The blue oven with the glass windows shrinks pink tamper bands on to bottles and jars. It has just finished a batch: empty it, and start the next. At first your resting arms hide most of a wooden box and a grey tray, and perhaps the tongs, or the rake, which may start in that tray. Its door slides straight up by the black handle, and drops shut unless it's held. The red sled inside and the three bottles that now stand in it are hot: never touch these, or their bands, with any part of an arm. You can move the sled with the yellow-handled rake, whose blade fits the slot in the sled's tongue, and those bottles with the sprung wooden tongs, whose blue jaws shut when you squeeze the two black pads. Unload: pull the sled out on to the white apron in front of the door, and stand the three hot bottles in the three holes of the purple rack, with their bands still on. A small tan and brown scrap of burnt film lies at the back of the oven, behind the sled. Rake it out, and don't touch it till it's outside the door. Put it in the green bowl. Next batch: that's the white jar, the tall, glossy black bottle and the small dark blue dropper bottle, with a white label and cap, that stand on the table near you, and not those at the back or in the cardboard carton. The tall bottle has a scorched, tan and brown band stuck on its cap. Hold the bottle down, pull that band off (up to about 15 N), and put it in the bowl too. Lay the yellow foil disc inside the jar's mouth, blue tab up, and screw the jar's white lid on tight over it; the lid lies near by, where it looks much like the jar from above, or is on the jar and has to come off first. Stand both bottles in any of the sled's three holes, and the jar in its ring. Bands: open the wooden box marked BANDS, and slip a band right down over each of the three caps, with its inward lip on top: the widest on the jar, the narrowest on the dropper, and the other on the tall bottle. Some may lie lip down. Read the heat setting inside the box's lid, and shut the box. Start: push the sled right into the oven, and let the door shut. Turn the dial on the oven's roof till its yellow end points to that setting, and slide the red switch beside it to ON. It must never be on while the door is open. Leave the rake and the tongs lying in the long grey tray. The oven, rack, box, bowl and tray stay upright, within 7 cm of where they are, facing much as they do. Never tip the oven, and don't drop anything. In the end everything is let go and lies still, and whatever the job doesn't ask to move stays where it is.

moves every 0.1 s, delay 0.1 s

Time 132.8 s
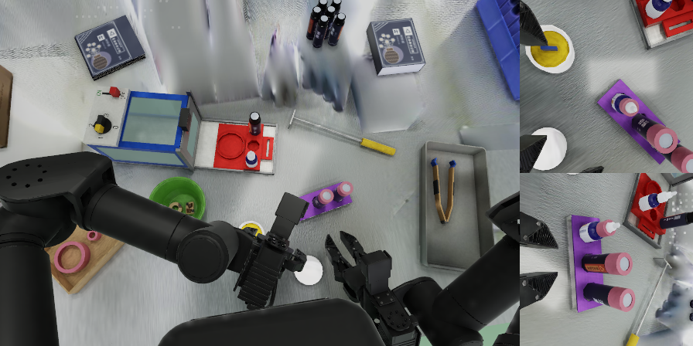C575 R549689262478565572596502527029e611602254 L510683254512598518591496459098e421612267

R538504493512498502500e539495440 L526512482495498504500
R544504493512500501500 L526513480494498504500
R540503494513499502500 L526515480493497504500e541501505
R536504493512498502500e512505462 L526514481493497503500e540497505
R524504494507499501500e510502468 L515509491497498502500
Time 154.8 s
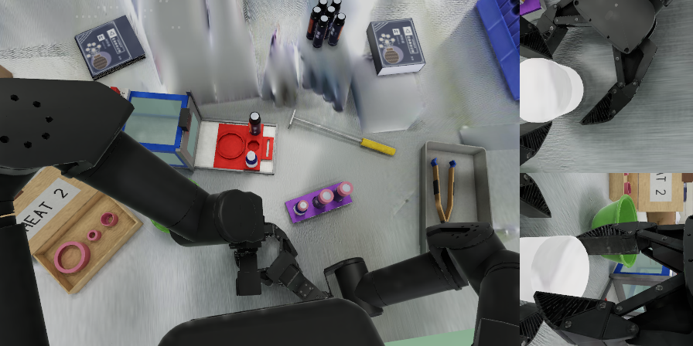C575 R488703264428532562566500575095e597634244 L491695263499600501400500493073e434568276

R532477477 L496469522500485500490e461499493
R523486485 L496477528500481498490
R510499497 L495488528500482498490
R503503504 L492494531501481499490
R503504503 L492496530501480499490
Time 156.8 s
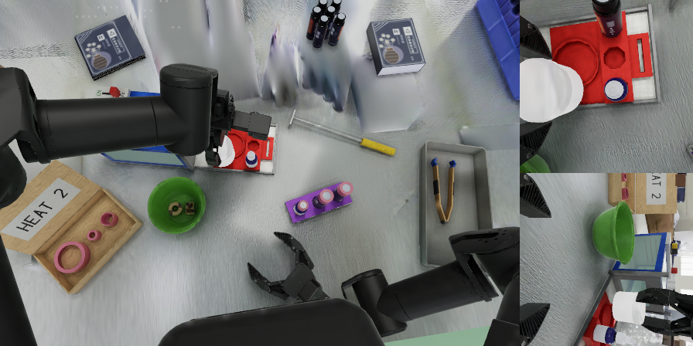C575 R497696258429533563566500575095e605629242 L472685318498600499485499401073e418581273

L510498515501491499490
L509499515500491499490
L509499515500492499490
L507499512500493499490
L507499507501496499490
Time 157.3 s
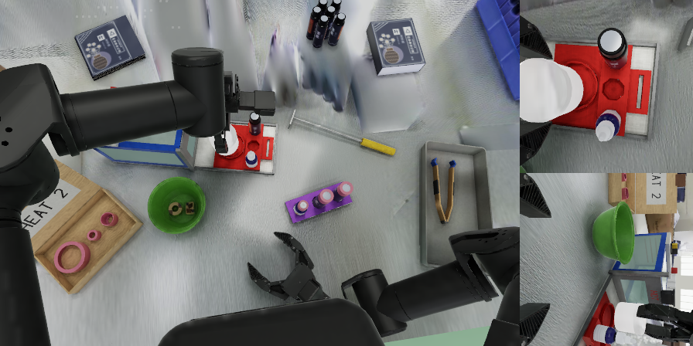C575 R497696258429533563566500575095e605629242 L474686326499600499503499400073e425585275

L506501503
L506504502
L505505502
L505505502500500500490
L504505502
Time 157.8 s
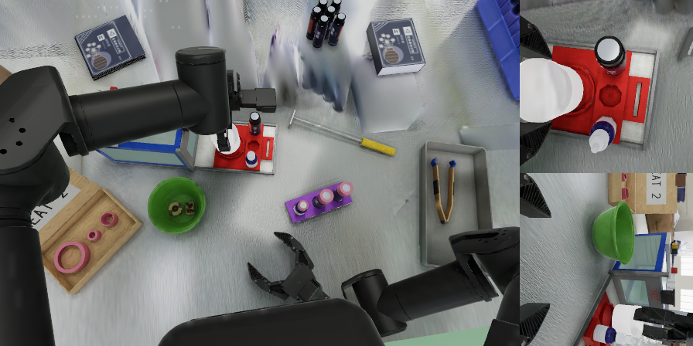C575 R497696258429533563566500575095e605629242 L475688327499600499506499400073e427587275

L504503502
L503501501e499506499
L504499501e499505499
L505499499
L503498500
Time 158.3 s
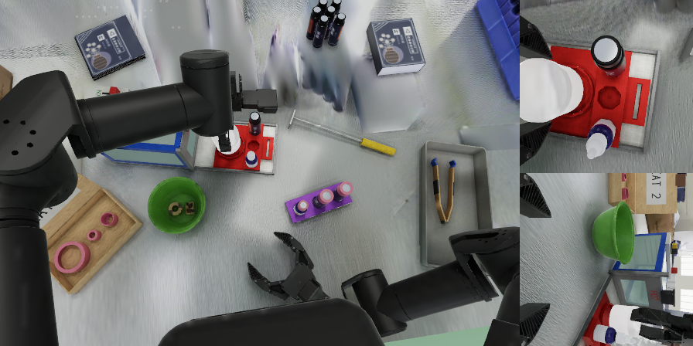C575 R497696258429533563566500575095e605629242 L475689328498600499506499400073e428590275

L503498501
L503498501
L503498501
L503497502
L503497502
L503498501
L503498501
L503498502
L503497502
L504499501
L505502500501500498490
L506503500
L506503499501500498490
L505501500
L504499500
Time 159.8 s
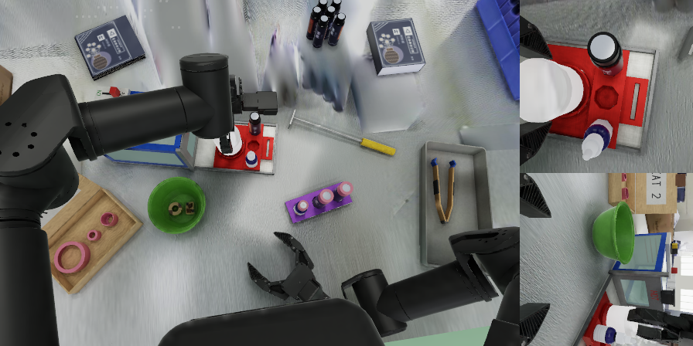C575 R497696258429533563566500575095e605629242 L476691327500600500507500400073e428591275

L503498501
L504498501
L503498501
L502498501
L502498501
L502499501
L502499501
L502499501
L502498501
L502498501
L502499501
L502499501
L502499500
L502499500
L502499500
L502499501
L502499501
L501501500
L500503499
L501505499
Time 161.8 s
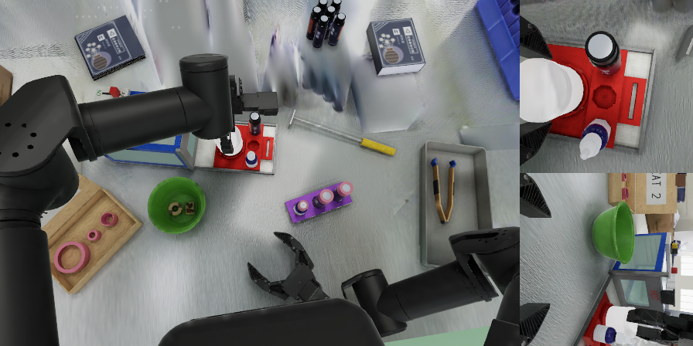C575 R497696258429533563566500575095e605629242 L477692327500600500507500400073e427592275

L501506500
L501507500
L501507500
L502504500
hold
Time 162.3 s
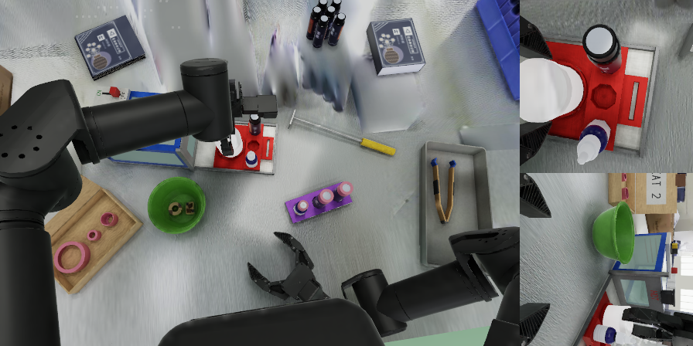C575 R497696258429533563566500575095e605629242 L476694327501600500507500400073e428593275

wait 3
L500502499
L500504499
L500504500500501500518
L500503499500501500518
L498502499499500500515
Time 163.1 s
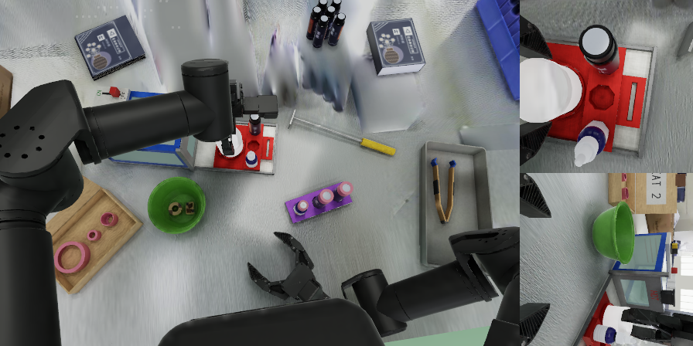C575 R497696258429533563566500575095e605629242 L477695327501600501506501400083e428593275

L499500500500499500507
hold
hold
hold
hold
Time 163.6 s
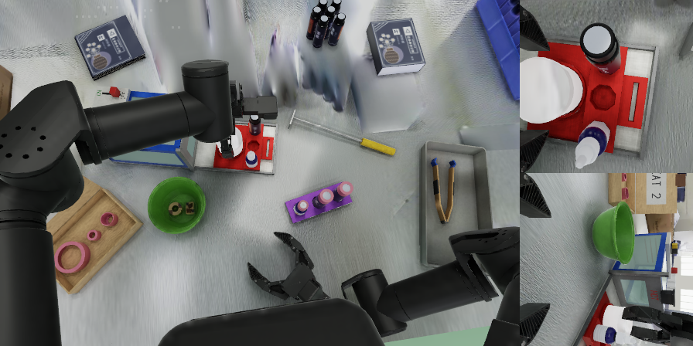C575 R497696258429533563566500575095e605629242 L477695327501600501506501400090e426593274

L500489499
L499477500
L493469487501496499463
L487467471502492498463
L484468460502491497469
L485467458502490497487
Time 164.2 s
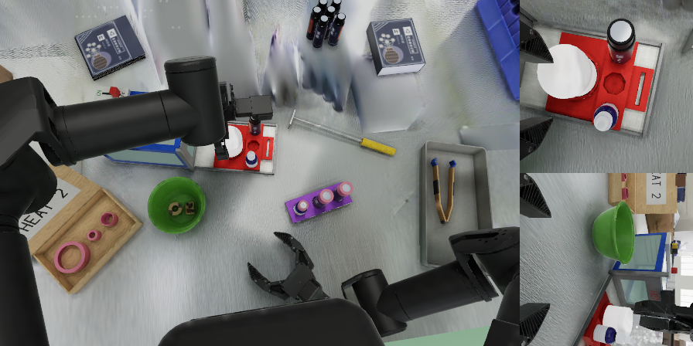C575 R497696258429533563566500575095e605629242 L473684319501600502514502401060e419589272

L485469456502490497500
L487470456502490496500
L485474465502490496500
L481475471502489497500e472479484
L482480478502491498500e476479485
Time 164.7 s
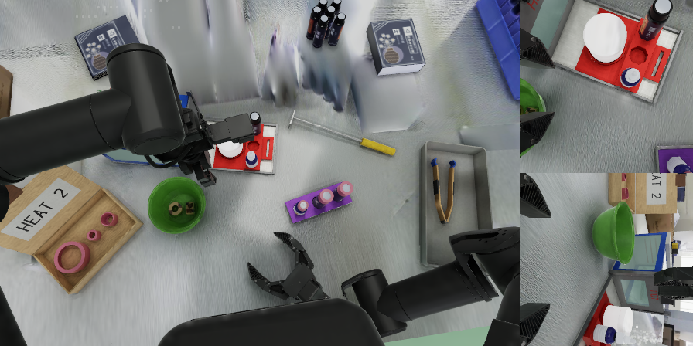C575 R497696258429533563566500575095e605629242 L465670296506600505533503406053e402587264

L478488481503491499500
L473494479503489499500
L472496479502489498500
L471498480502489498500e468482467
L470499480502488498500e469483463
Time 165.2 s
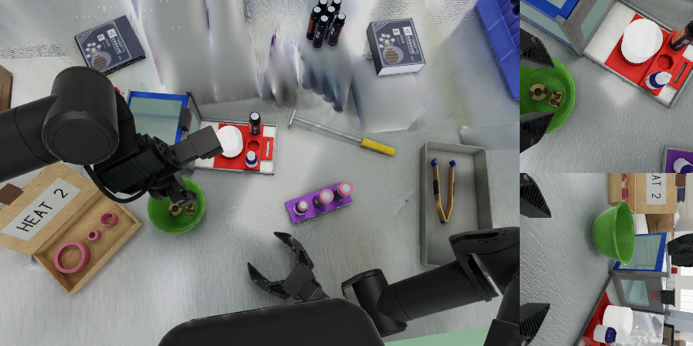C575 R497696258429533563566500575095e605629242 L454667286509599511549505413053e387581251

L470499482502489498500
L471500482502489498500
L471500480502488498500
L473500481501489497500
L473502482502489497500
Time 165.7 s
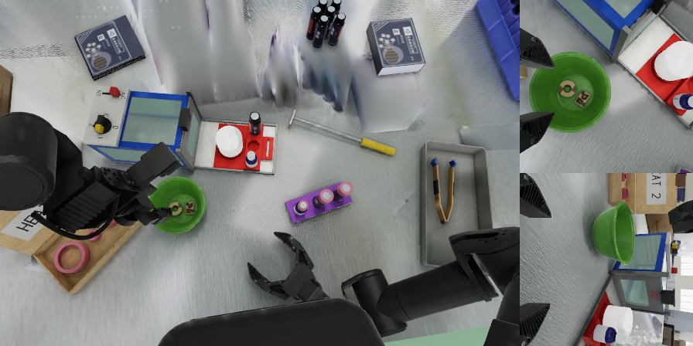C575 R497696258429533563566500575095e605629242 L439666276510598516566506425053e375580230

L470503482502488497500
L474503484502489498500
L473507488502488498500
L470512491502487497500
L474512490501489497500
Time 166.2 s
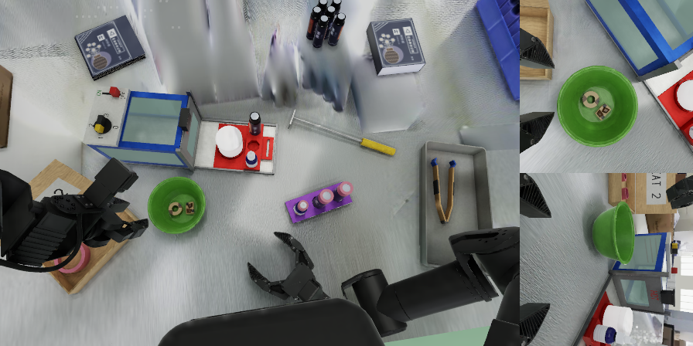C575 R497696258429533563566500575095e605629242 L427668271510597522578506438053e369583210

L477515494501490497500
L474519498502489497500
L474520497501489498500
L475520497500488497500
L473522499501488497500
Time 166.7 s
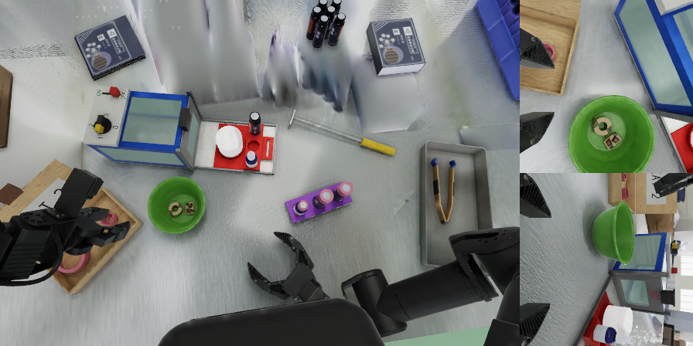C575 R497696258429533563566500575095e605629242 L414676269510596527589504454053e369585193

L473522499501488498500e504509479
L477520497501490498500e503509483
L481515502502491497500
L483512501501493498500
L490509498500496499500
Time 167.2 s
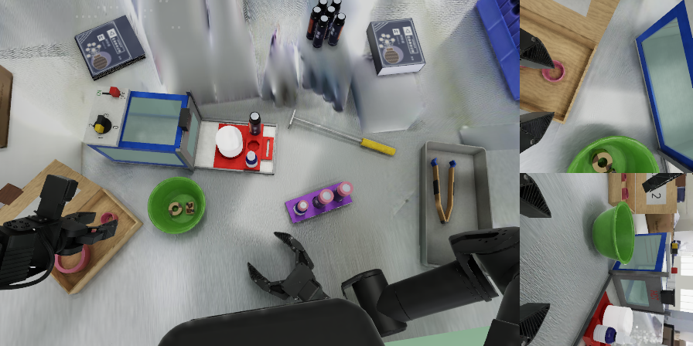C575 R497696258429533563566500575095e605629242 L401686270508594532596502471053e371588185

L493507498500496499500
L492507499500496499500
L491508499500496499500
L492507499500497499500
L493506499500497499500
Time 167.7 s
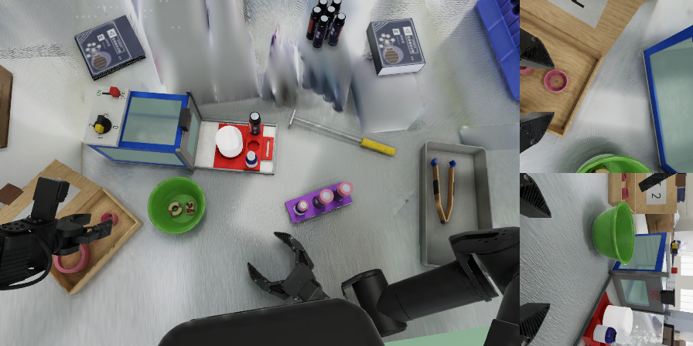C575 R497696258429533563566500575095e605629242 L398689270508594533597500477053e371588184

L494505499
L494506499500497500500
L495505499
L497503499
L499502499
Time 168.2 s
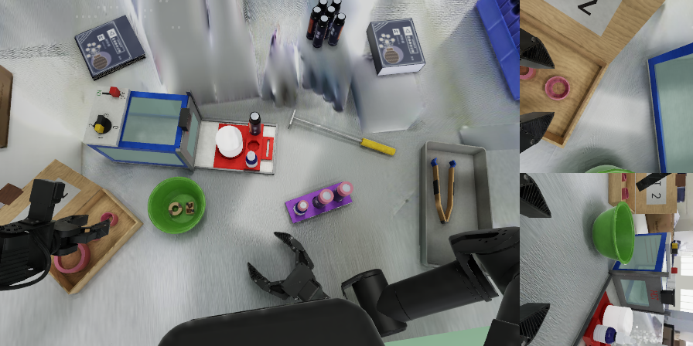C575 R497696258429533563566500575095e605628242 L395690270506594533598500480053e371588184

hold
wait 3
R494487503502495504492 L499510502
R487473506503490507492 L499521505500499499500
R489474508504491506484 L500521504
R488473508504491506484 L501518502
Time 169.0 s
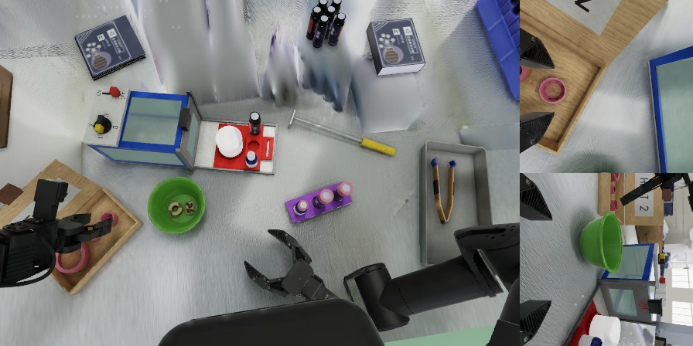C575 R493689260421526556559502581086e606625244 L395696271507594534598499481053e371588187

R486470507504489507484 L501517504
R489473508503491506484 L501514503
R489474509504491506484e505491502 L500511502
R486470508504489508487e504492503 L501510503
R489473509504492507492 L501509502
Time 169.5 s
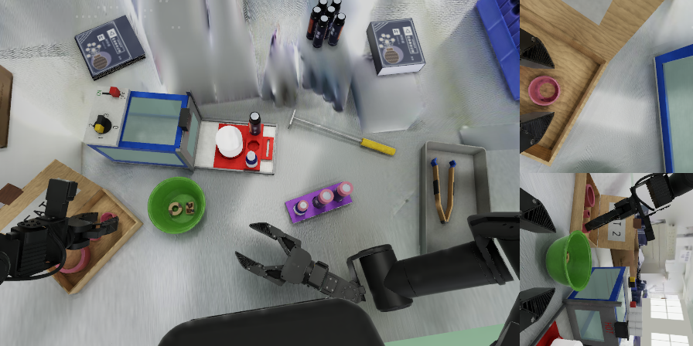C575 R486677261411514542543504590063e608621247 L395702273507594534598499481053e370588192

R490475509504492506500 L500505501500500500492
R488473507503490507500 L500501500500500500492
R486470510504490507500 L500500500500500500484
R485469509505489507500 L500500500500500500484
R485468509505489508500 L500500500500500500484
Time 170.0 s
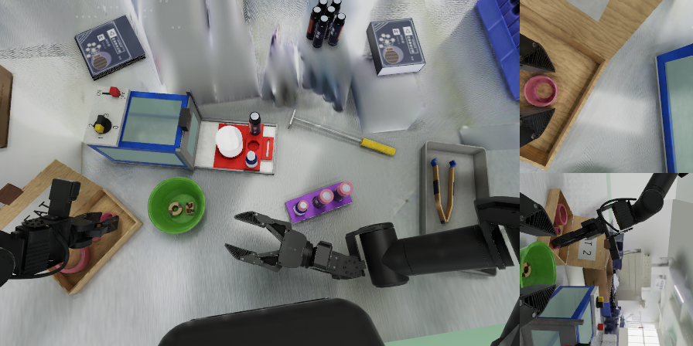C575 R480663264404501527527503596058e607617251 L395704274507594534598499481041e370589194

R485469509504489508500e494498509 L500500500500500500484
R491481506503494504500e497500503 L501500500500500500484
R497493504 L501500500500500500492
L500500500500500500492
L500500500500500500492
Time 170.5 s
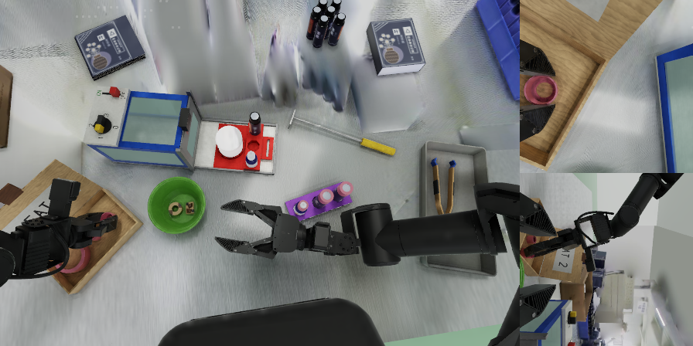C575 R475653267402492515515500599058e605616255 L395704274507594534598499481035e370589193

hold
L500493500
L500487500
L500480502
L500479504
L500481504
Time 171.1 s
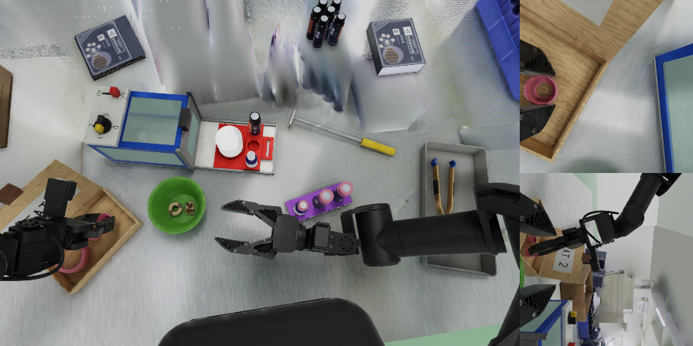C575 R475653267402492515515500599058e605616255 L396698273507594533598499481035e370588190

L500484504
L500487503
L500489503
L499491502
L499491502
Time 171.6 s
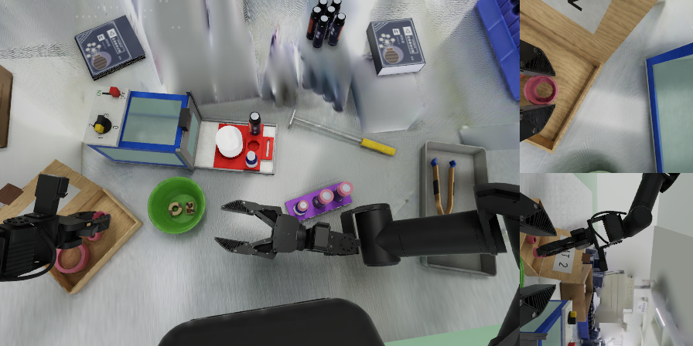C575 R475653267402492515515500599058e605616255 L396693273507594533598499481035e370588188

L500491502
L500491503
L500494503
L500497502
hold
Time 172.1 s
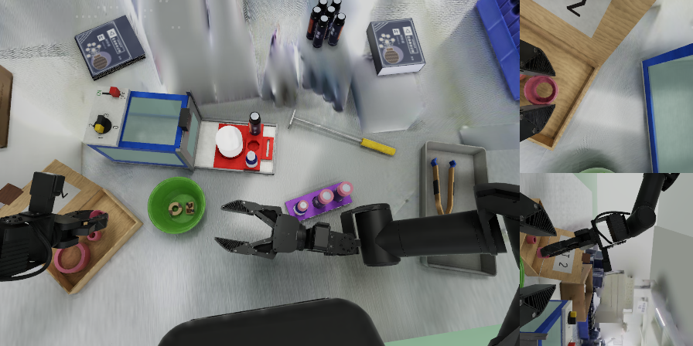C575 R475653267402492515515500599058e605616255 L396690273507594533598499481035e371588186

L499498501
L499498501
L499499501
L500499502
L500499501
L500499501
L500499502
L500499502
L500499501
hold
L512487500499500492490
L523476500497500484490
L524469503498499482490
L523469503498499483490
L524469501498499482490
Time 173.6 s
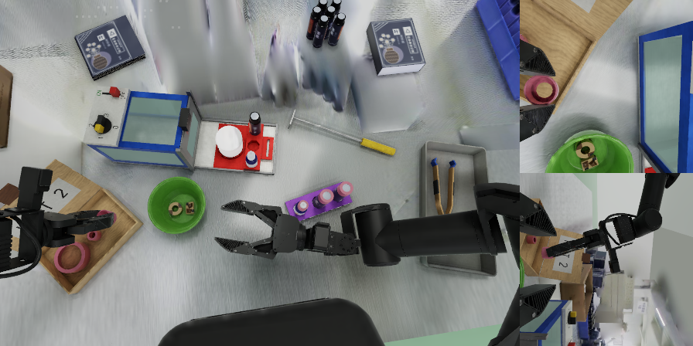C575 R475653267402492515515500599058e605616255 L407681272531591528595474482035e371588185

L524469502498499482490
L523470502497499482490
L524470502497500482490
L525471502497500482490
L525472501497499481490
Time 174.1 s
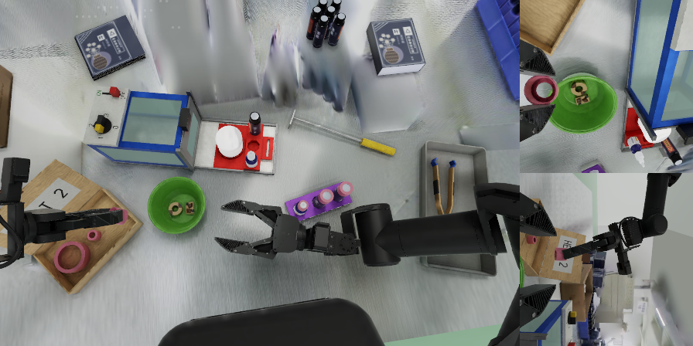C575 R475653267402492515515500599058e605616255 L421666271560577524580442485035e371588186

L524475500497499481490
L524479499497500482490
L525485499496500482490
L525488499496500481490
L523494498496500481490
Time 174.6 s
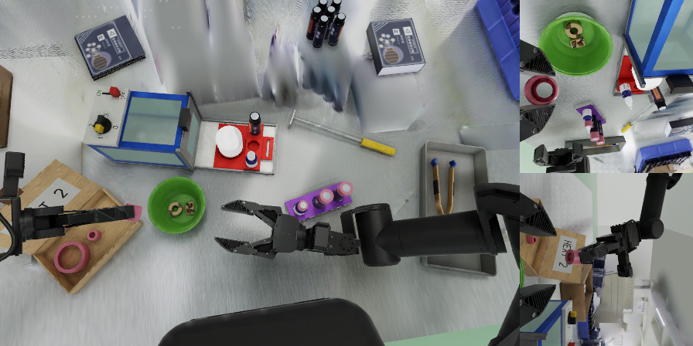C575 R475653267402492515515500599058e605616255 L434655272582553521556418489035e370588190

L523498497496499482490
L523501497495500482490
L524501496495500481490
L523502497496500481490
L523503496495500481490
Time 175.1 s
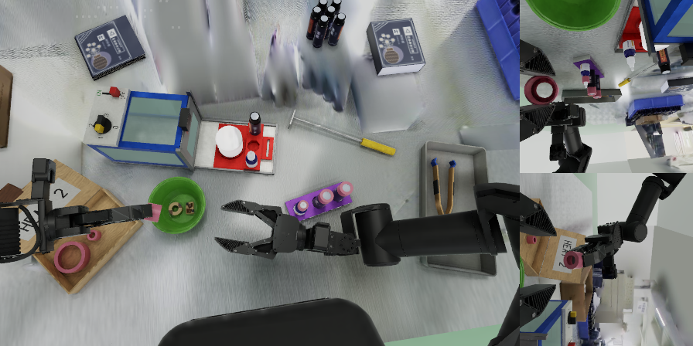C575 R475653267402492515515500599058e605616255 L444653271594526520528404493035e369588197

L523503496495500482490
L523503495495500482490
L521503495495500483490
L518504496496501486490
L515503497497501489490
